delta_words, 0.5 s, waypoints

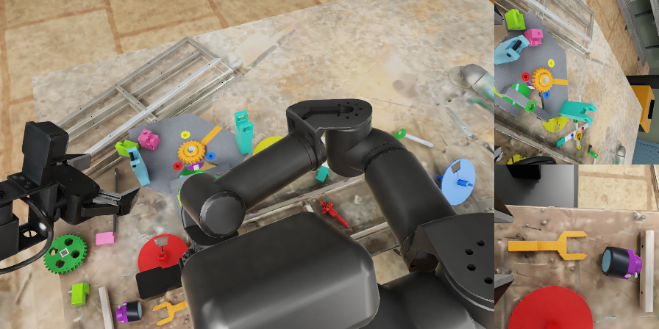R -108 811 171, -25 97 -8, -36 -1 93, 54. L -222 549 312, 46 57 68, 83 0 -56, 107. Camera 877, 0 86 52, 100 0 0

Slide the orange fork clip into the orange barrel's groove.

R left 15 down 9 near 9 tipnear 9 ccw 1 tipleft 21 close 1 L right 0
